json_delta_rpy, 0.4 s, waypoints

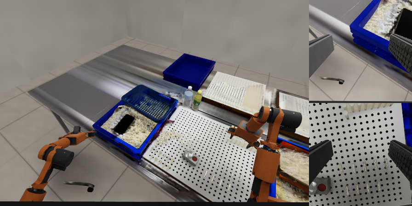R 468 -434 191, 25 -22 -94, -67 -74 0, 73. L 553 390 159, 75 1 -66, 2 -100 2, 73. Base. Camera 53 4 858, 73 0 -69, 0 -100 0

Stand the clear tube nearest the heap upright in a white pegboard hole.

{"right": {"position": {"x": -0.1, "y": -0.3, "z": -0.1}}, "base": {"forward": 19.5, "left": 3.8, "turn_left": 1.2}}
